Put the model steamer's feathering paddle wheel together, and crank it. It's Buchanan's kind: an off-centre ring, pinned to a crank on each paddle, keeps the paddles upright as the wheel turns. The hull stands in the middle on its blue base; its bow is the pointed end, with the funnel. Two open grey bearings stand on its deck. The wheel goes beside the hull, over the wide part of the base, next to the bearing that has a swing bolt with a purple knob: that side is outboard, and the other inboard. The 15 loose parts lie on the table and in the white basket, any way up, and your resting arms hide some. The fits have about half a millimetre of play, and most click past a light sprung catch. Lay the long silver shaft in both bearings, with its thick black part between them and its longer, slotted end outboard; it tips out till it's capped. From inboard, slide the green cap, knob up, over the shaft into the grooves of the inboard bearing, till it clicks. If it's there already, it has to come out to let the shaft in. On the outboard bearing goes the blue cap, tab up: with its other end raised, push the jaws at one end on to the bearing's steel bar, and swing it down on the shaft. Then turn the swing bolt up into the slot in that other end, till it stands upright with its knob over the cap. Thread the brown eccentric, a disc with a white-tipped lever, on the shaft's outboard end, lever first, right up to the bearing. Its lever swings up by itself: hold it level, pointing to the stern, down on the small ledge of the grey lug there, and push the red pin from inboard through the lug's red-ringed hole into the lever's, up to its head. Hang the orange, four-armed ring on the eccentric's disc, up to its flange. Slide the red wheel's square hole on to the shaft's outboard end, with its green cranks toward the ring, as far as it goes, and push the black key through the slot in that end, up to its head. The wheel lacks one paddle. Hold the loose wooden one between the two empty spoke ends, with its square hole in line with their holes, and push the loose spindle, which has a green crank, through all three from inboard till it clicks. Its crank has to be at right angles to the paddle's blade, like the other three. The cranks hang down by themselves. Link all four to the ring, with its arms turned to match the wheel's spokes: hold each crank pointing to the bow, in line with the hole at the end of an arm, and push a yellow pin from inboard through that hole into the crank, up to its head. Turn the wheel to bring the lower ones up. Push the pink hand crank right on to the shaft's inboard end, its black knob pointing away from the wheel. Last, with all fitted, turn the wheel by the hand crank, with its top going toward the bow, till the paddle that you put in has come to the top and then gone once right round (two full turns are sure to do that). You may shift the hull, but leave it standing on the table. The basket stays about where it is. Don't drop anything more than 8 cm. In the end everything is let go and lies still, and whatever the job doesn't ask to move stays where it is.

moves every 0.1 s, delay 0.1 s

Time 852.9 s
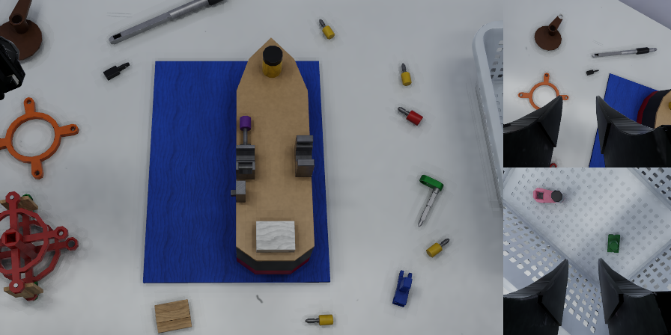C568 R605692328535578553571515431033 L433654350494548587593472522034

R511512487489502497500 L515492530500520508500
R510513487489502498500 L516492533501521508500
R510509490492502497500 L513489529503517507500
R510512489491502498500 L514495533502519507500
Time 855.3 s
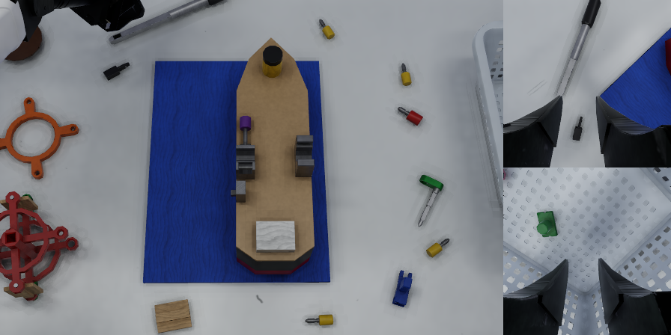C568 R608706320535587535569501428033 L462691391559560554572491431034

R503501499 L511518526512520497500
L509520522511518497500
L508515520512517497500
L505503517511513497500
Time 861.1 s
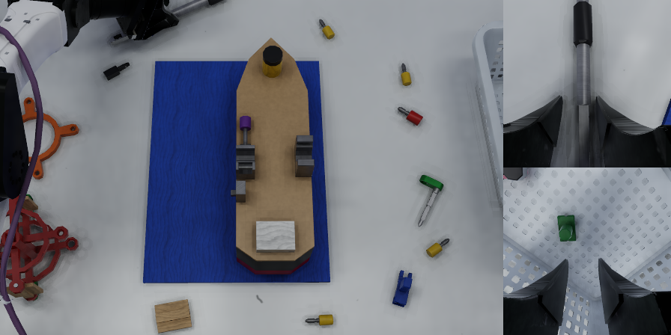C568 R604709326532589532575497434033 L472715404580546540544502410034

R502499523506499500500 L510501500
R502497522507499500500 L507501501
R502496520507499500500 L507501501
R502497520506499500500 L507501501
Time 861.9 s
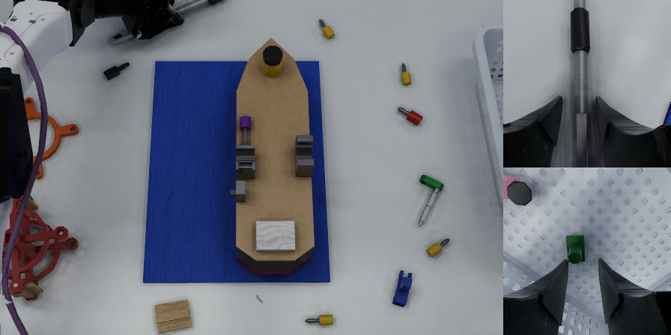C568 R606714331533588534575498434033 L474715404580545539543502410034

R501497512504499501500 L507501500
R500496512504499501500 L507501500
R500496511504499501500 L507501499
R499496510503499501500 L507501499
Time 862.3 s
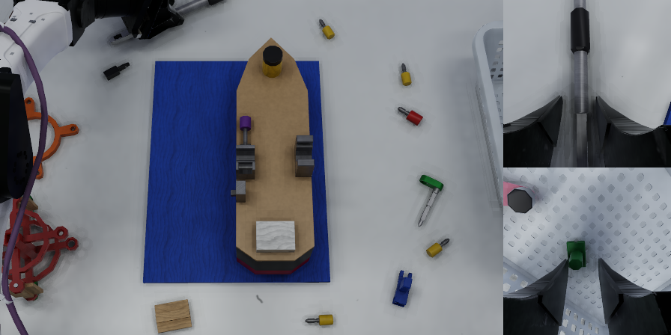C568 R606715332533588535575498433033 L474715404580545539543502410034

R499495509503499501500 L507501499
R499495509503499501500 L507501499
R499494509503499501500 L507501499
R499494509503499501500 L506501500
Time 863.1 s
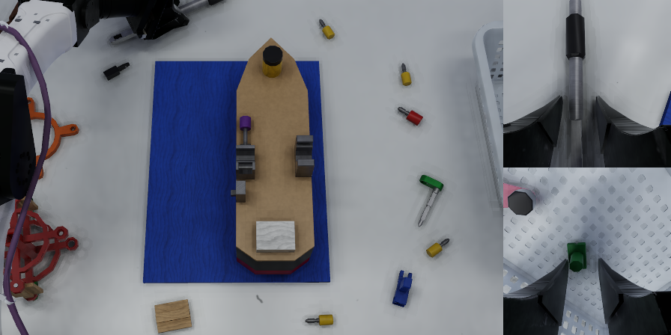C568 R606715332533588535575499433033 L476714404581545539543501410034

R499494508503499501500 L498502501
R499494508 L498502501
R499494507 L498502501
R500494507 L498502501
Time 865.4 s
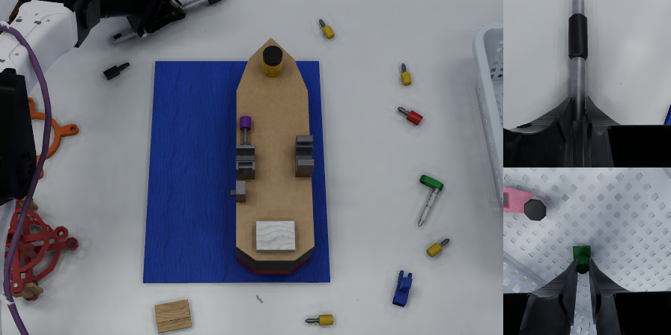C568 R606714334532587538575501434012 L476715405580545540545501410014

R500501498499500500488 L500502498499500500487
R499501498499500500488 L500502498499500500487
R499502497 L500502498
R499501497 L500502498
R499502497 L500502498
R499502497 L500502498
R500502497 L500502498
R499502497 L500502498
R499502497 L500502498
R499502497 L500502498
R499502497 L500502498
R500502497 L500502498
R499502497 L500502498
R499501498 L500502498
R499501498 L500502498
R499494499 L500494499
R499486500 L500486500500500500490
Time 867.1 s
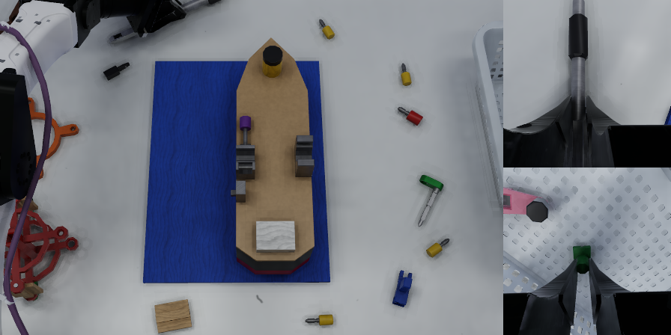C568 R606714335532587538575501434012 L476715405580545541545501411014

R499479500500499500490 L500478500
R498475498 L500470499
R493468496499497501490 L501457497
R489458497500495502490 L503443495500501500490
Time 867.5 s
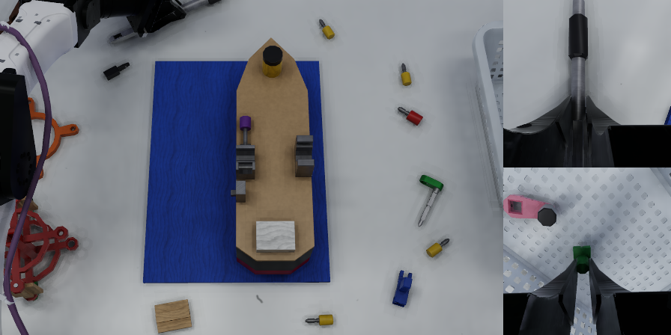C568 R606710336532587538575501434012 L476715405580545540545501411014

R481446501502492503490 L506429490500503499490
R474441503503489503490 L509416487502504499490
R476457498501490503490 L509420492506504499490
R480476493499492503490 L507428497509504498490
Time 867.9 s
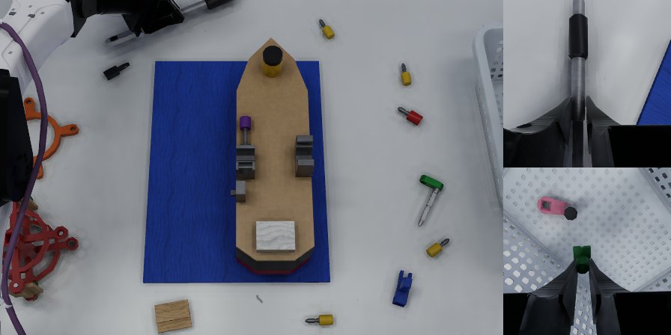C568 R603694341528585545579506440012 L476708400579550535545492411014

R474476491498490503490 L511427489508506498490
R463465495498487504490 L516425476505508498490
R466464498500488503490 L515430478505508498490
R459458501502486503490 L519421467506510497490
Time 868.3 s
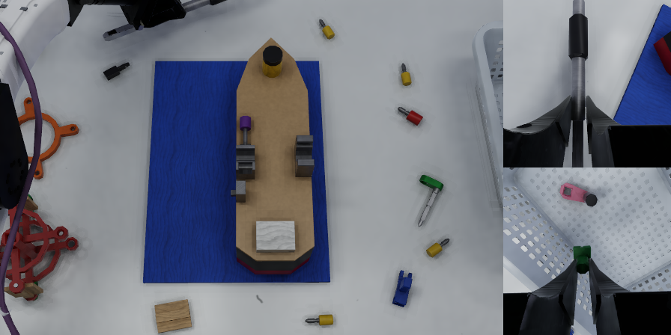C568 R597689341522586545584507446012 L477701396579552532543490410014

R472476492500491502490 L516431476508509496490
R463473490498489503490 L520433462505512496490
R460473491499488502490 L520441456503513496490
R457469492499488501490 L521448448500514497490
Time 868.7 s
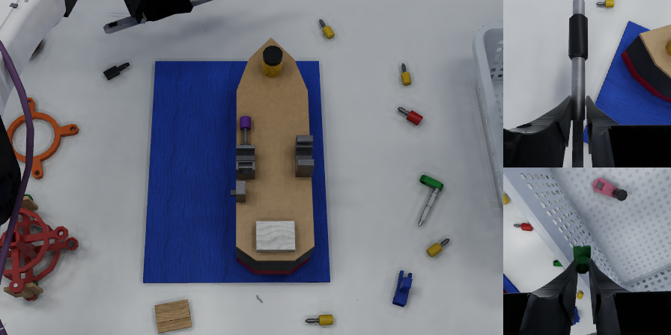C568 R588681343516586548589509455012 L482689389581551528538491408014

R458473492499489501490 L519450447500514496490
R471482489498493501490 L515455460501512496490
R472487488497494500490 L513457459501511495490
R470490487496494500490 L513460457501512495490
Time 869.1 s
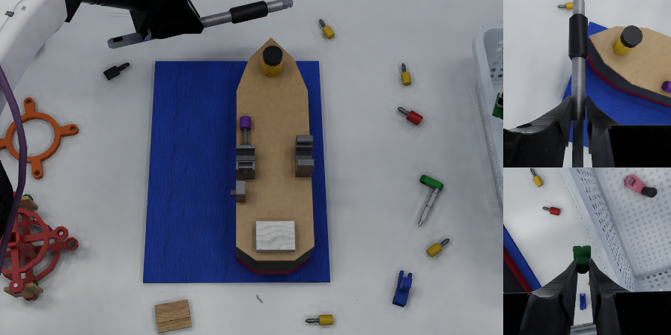C568 R577673344509585551593510466012 L486682376583553519530486406014

R464489488497493499490 L514460452500512495490
R460491488497492498490 L516457447500513494490
R460496487496493497490 L516456446501514494490
R467500487495495497490 L514460450501513494490
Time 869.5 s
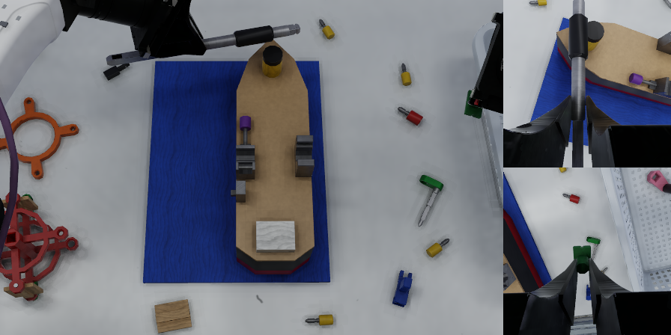C568 R566669343504585552597510477012 L488679365584554510524481405014

R466503487495495496490 L512465450500513493490
R465505486496495495490 L512469448499513493490
R473504488497497495490 L508473457499510494490
R472507487498497495490 L509474457500511493490
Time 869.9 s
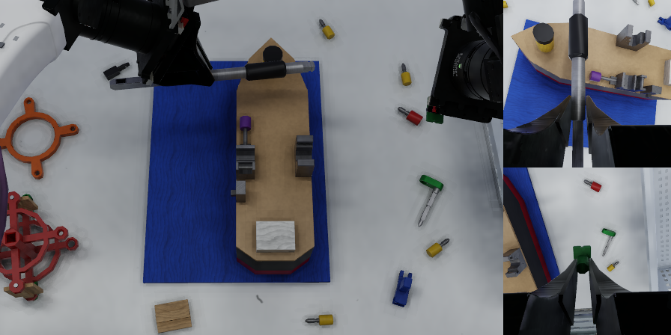C568 R553670341501587550599507487012 L490676352585553500515476404014

R474509488498497495490 L509475456500511493490
R473513488499496494490 L508482454500511492490
R471517488499495495490 L508486455499511492490
R482515492499498496490 L507484468501509492490
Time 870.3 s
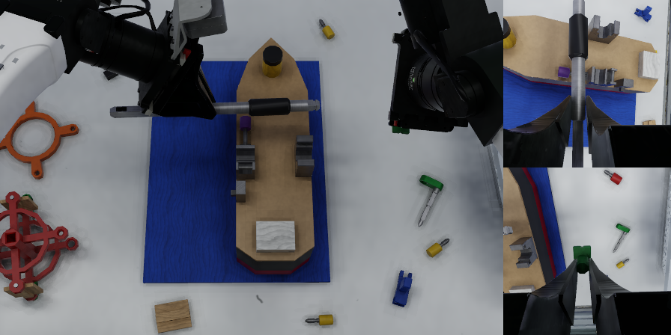C568 R543671338500587549600503495012 L491677340584553492509471405014

R488518494499499496490 L507487479503508492490
R492520495499500496490 L507489485504506492490
R492521494499499496490 L506490486504506492490
R492521494499499496490 L507489490505505492490
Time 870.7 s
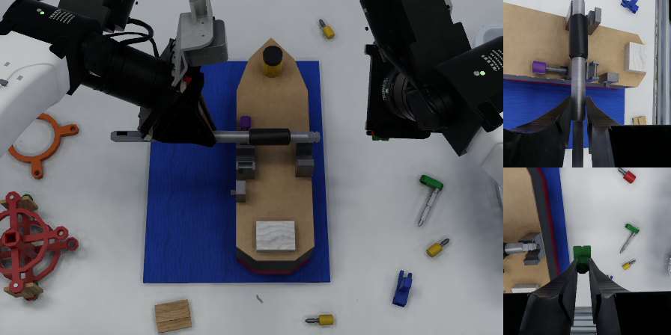C568 R538674337499587549600502500012 L491681334584552487505468405014

R495519495500500497490 L507487494506505493490
R496517496 L507487496506504493490
R498516496 L506485497506504493490
R498515496500501498490 L506486497506504493490
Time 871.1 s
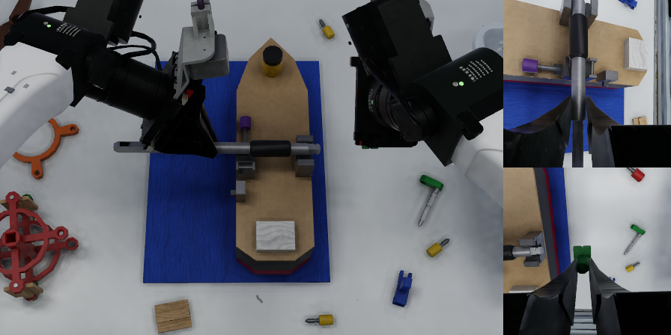C568 R536678336498587549600501502012 L492684332584552486504467406014

R499515497 L505486497505504493490
R500516496499501497490 L505486498506504493490
R500514496499501497490 L505485499506503493490
R500513496499501497490 L505485499505503493490
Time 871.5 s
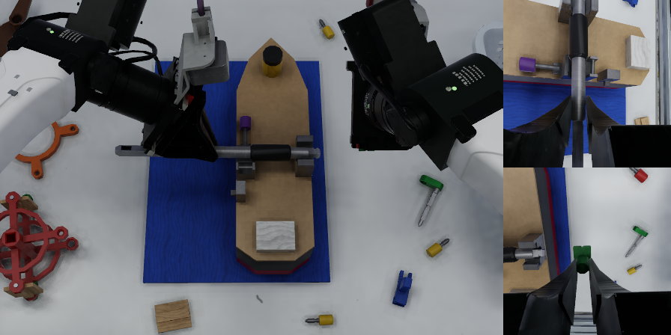C568 R535679337498587549600501503012 L492686332585551485503468405014

R500513495499501497490 L505484499505503494490
R501512495498502497490 L504484499504503494490
R502511495499502497490 L504484499504503495490
R502510495499502497490 L504484499504503495490
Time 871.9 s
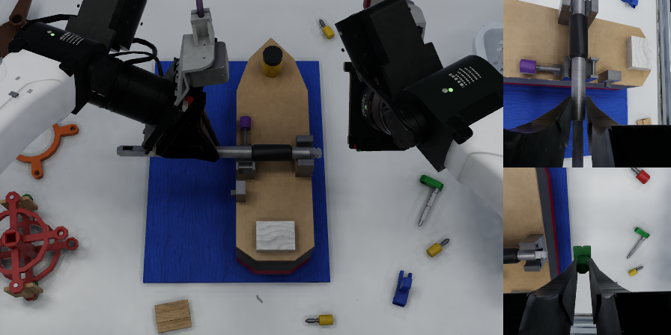C568 R535680337498587549600501503012 L492686332585551485502468405014

R502509495499502497490 L504484499504503495490
R502509494499502497490 L504484499504503495490
R502509494499502498490 L504484499504503495490
R502509494499502498490 L504484499504502495490
R502509494498502498490 L503484499503502495490
R502509494499502498490 L503485499503501496490
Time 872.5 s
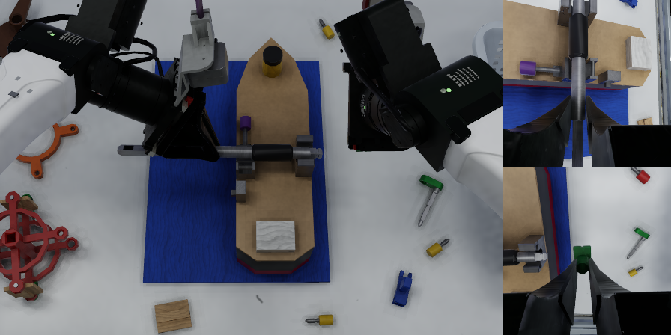C568 R535681337498587550600500503012 L492686332585550485501470405014

R502508494499502498490 L503487499502501496490
R502508495499502498490 L502489500502501497490
R502508494499502498490 L502490499502501497490
R502508494499502498490 L502490500502501497490
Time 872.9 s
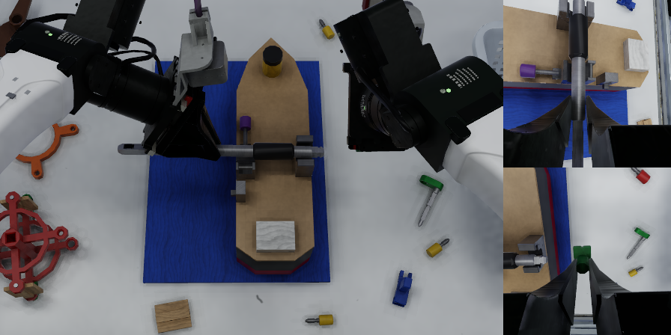C568 R535681337498587550600500503012 L493685332586549485500471404014

R502508494499502498490 L502491500501501497490
R502508494499502498490 L502490500501501497490
R502508494499502498490 L502491500
R502507495 L502491500
R501502497 L501491500
L501491500
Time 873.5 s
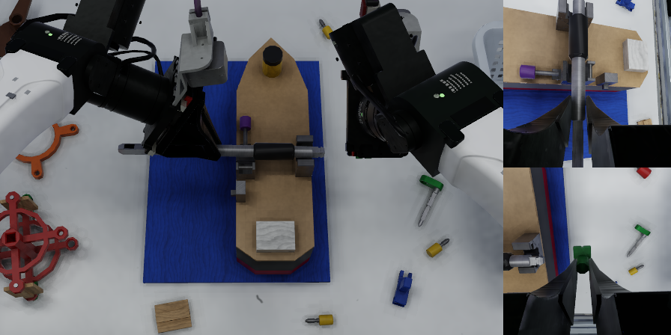C568 R535683335500588548600499502012 L493684332586548485500471404014

R501498500 L501491500
L502491500
L501491500
L501491500
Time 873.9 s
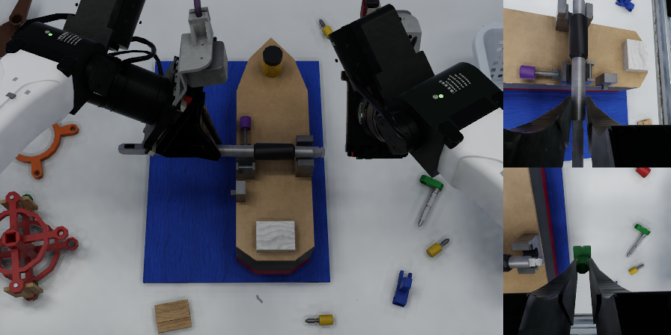C568 R535683335500588548600499502012 L493684332586548485499471404014

L501492500
L501492500
L501492500
L501492500
L501492500
L501492501
L500493501
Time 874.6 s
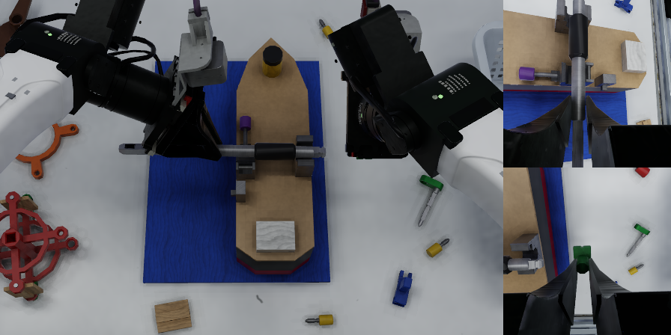C568 R535683335501588548600498501012 L493684332587547484499471404014

L500495501
L500496501
L500497502
L500497502
L500497502
L500497502
L500497502
L500497501
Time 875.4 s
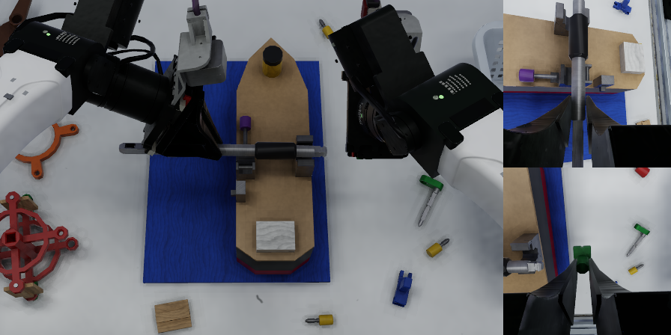C568 R535683335501587549600498501012 L493683331587547484498471404014

L500498501
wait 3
L499502501500499501490
L499505502
L499508502
L499511502500498501490
L500511502
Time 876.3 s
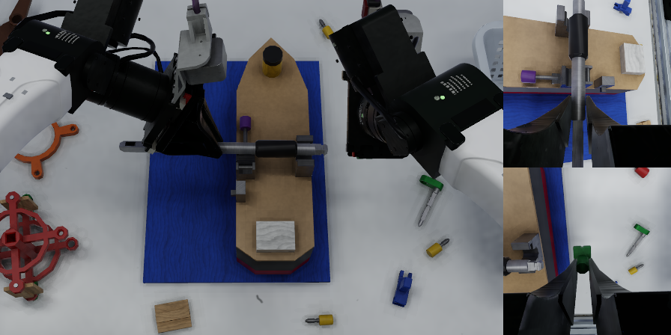C568 R535683335501587549600499501012 L493682332587547485498472404014

L499512501
L499514499498498502490
L498514497497498502490
L498513497497498502490
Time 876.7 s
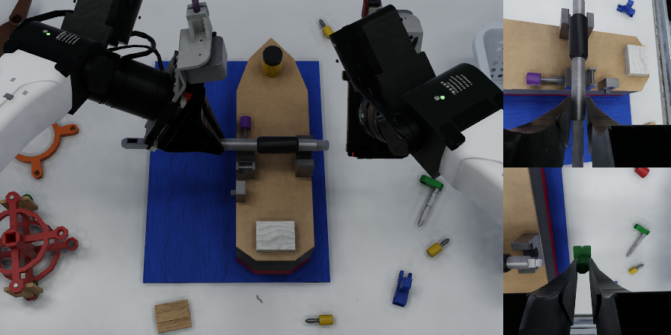C568 R535683335501587549600499501012 L494682333588546486498474403014

L498512497497498502490
L498512497497498502490
L498512497497498502490
L498512497497499502490
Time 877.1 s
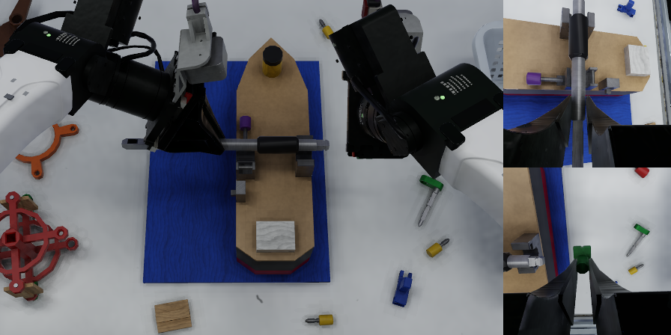C568 R535683335501587549600499501012 L494683333588546486498474403014

L498512497497499502490
L498511497497499502490
L497511497497499502490
L498511497497499502490
L498511497497499502490
L498511497497499502490
L498511497497499502490
L498511497497499502490
L498511497497499502490
L498510497498499502490
L498508499
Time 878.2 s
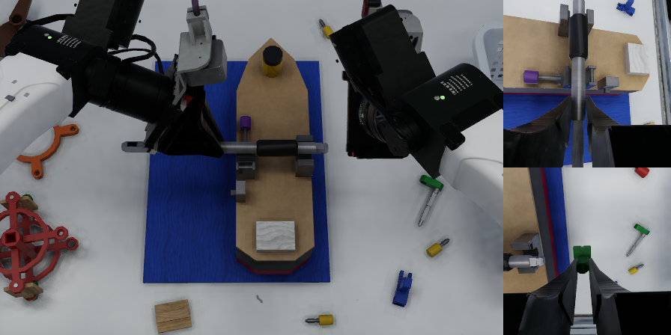C568 R535683335501587549600499501012 L493684332587546485499472404014

L499505501
L500502502
L500502502
L500502502
L499502502
L499502502
L499502502
L499503502
L499502502
L499502502
L500502502
L499502502
L499502502
L499502502
L499502502
L499502502
L500502502
L499505502
L499508503500499502490
L499508502
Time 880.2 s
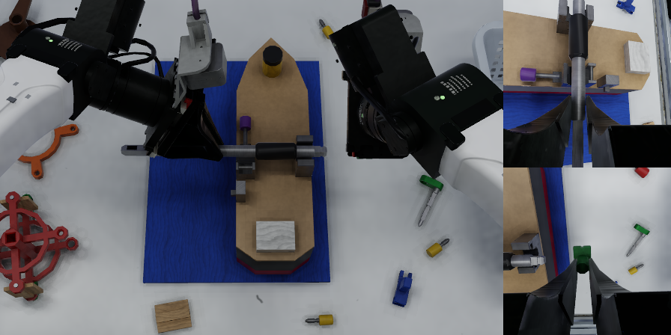C568 R535683335501587549600499501012 L493685332587546486499472404014

L499510502
L499512501
L499514501
L500514501499499503490
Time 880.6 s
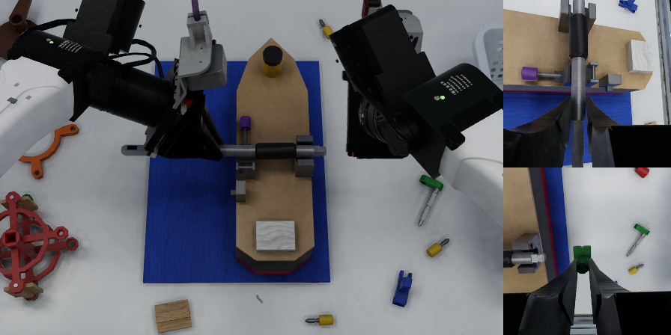C568 R535683335501587549600499501012 L493686332587547486499473404014

L500513502
L500513502
L500512501
L500511501
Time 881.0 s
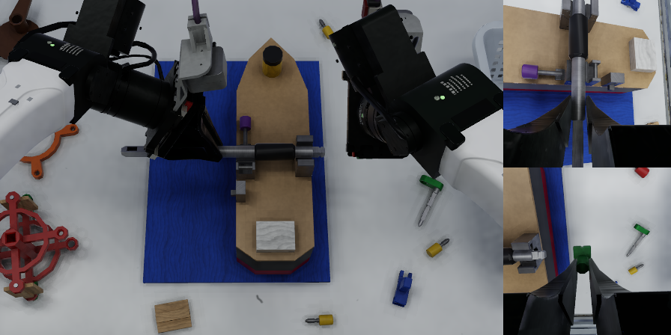C568 R535683335501587549600499501012 L493687332587548487500473404014

L500511501
L501510501
L501510501
L500510501
L500510501
L500510501
L501510501
L501510501
L500509501
L500509501
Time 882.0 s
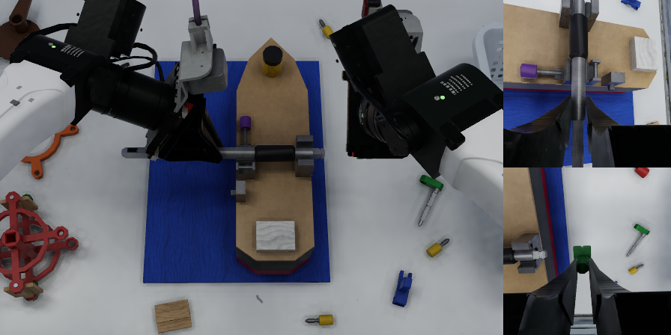C568 R535683335501587549600499501012 L493688332587548487500473404014

L500508501
L500508501
L500508501
L500508501
L500508501
L500507501
L500506501
L499506501
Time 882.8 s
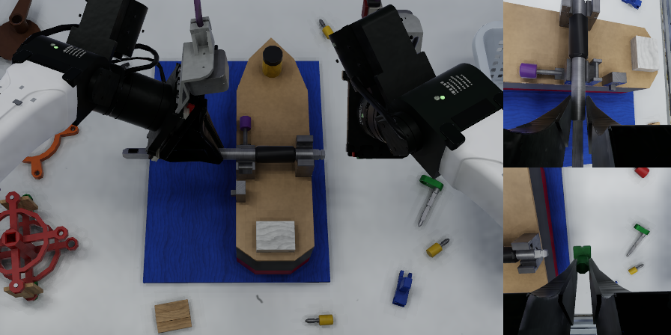C568 R535683335501587549600499501012 L493688332587548487500472404014

L499506501
L500506501
L500506501
L499505501
L499505501
L499505501
L499505501
L500505501
L500505501
L499504501
L499503501
L500503501
L499503501
L499503501
L499503501
L499503501
L499503501
L499503501
L500503501
L500503501
L499503501
L499503501
L499503501
L499503501
L499503501
L499503501
L499503501
L499502501
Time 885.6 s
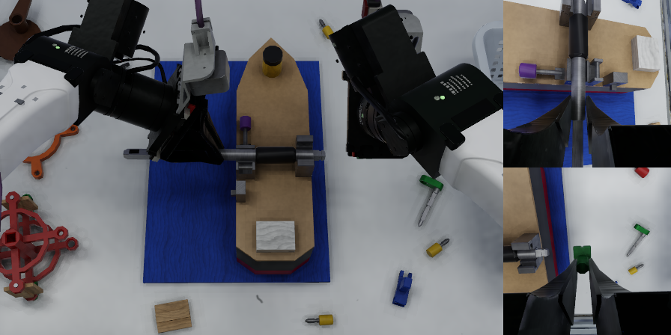C568 R535683335501587549600499501012 L493689332587548486500472404014

L499502501
L499502501
L499502501
L499502501
L499502501
L499502501
L499502500
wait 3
R492503500
R484505499
R480507499
